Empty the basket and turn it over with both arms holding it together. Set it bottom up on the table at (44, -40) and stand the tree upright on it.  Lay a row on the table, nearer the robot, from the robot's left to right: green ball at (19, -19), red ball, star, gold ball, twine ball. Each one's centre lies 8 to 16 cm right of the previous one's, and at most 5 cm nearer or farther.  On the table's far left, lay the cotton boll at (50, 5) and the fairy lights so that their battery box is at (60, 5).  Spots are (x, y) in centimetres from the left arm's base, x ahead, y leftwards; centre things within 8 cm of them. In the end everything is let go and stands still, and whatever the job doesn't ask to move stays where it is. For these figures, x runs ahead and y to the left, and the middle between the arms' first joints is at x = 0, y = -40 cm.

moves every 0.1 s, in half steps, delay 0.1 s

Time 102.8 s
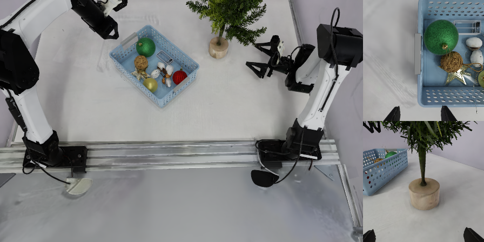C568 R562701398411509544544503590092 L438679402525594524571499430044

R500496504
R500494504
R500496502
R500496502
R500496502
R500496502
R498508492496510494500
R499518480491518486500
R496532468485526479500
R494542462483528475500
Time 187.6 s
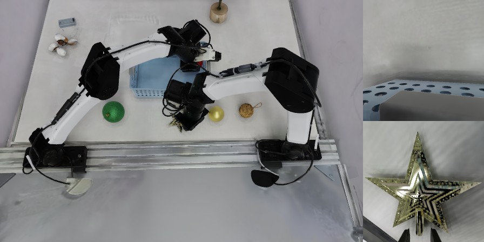C568 R502717327487598488568518571020 L514715395537589527496530405057

R504364500 L485382489508500492500
R520360503502498500500 L492348496513500487500
R540374504502496496500 L496328500517500483500
R568416507520480495500 L490332497517500483500
R581444514540464496500 L484346493517500485500
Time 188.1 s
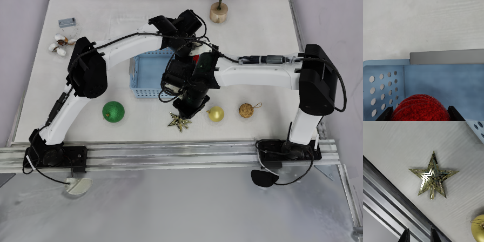C568 R501692329480598491566520573020 L510695391540587528497532405057

R591462523558452503500 L465380484513498489500
R595474531566444505500 L447408475510498493500
R582480538572440510500 L426440468506498496500
R564480547575438514500 L420452468508498494500
R551484559577438514500 L417456470510498493500
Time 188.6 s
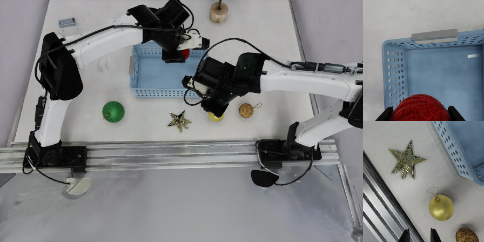C568 R521684333473595518541495591020 L497684381538589526497529404057

R541484566577438516500 L419456474514498491500
R530484578579440516515 L432456466515500489500
R524486583579440516515 L440462457515502489500
R512486587581438516510 L453468443514502491500
R501484588581434516500 L461474436514502493500
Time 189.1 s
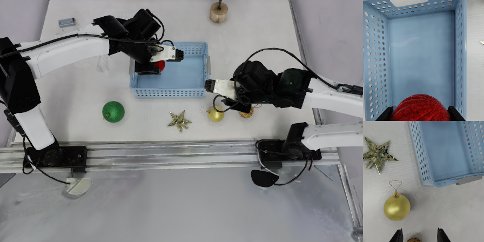C568 R532682344456580541516462591035 L478682369536590525498527404057

R487484591581430518500 L476478427514500493500
R477482593581424520500 L486482419512498495500
R467478590583420522500 L492492417512496495500
R462472584585416522500 L492502421512494497500
R458472578589414523500 L493530440512492497500
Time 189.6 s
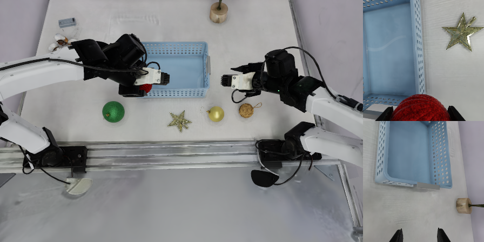C568 R539685367436555553496428569035 L469683346536591522494526404057

R458464574593412525500 L498550458512490495500
R464460568597414529500 L509572490514490493500
R469456560599414529500 L519584511514490491500
R469456552597422529500 L533570528517492487500
R470464542593430527500 L542558534517494485500
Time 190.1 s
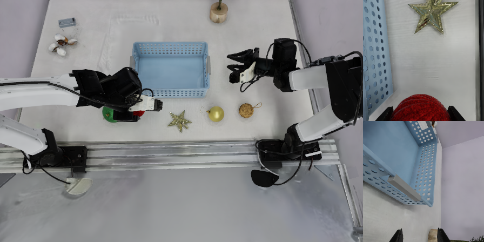C568 R537690383414532540485409540035 L463698336532592521495524403057

R471506517571448520500 L544528534519496485500
R472546499549464513500 L542504532517496485500
R477558487532476508500 L539488530517498487500
R481554485524484505500 L535486528514498491500
R483522485522486505500 L529488526514498493500
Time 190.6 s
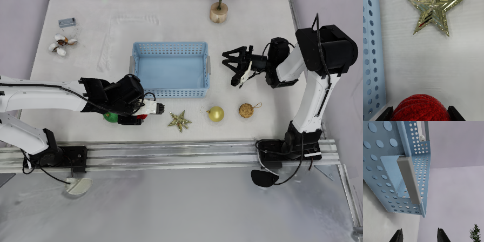C568 R534699389405515528488401511035 L465705337535591524498526404057

R483502485520488505500 L525490523512498495500
R487492485516490505500 L523490521512498495500
R487496485510490505500 L519490517508498494500
R489502483506490502500 L515488511506500496500
R489506481502490502500 L512488507
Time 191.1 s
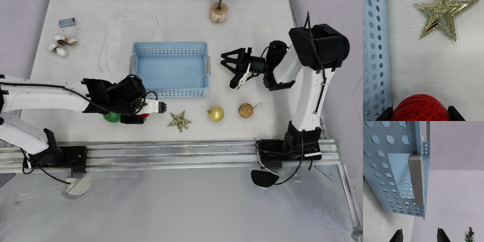C568 R533699389404511527489401502035 L467705339536589528499531405057

R491506484500492502500 L510490505
R495504488 L506494502
R498504494
hold
hold
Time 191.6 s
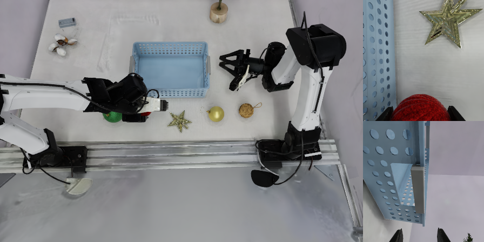C568 R532699387403510524490401500035 L469704340537588529499532405057

hold
hold
hold
hold
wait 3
L498518498
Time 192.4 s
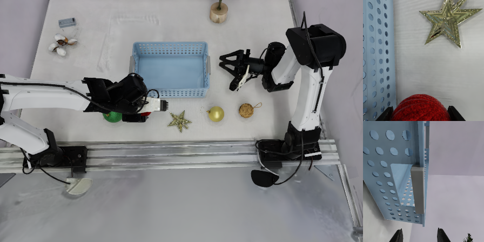C568 R532699387403510523490400501035 L469704340537588529499532405057

L498532498
L498536498
L496540498
L492540498
L492540496
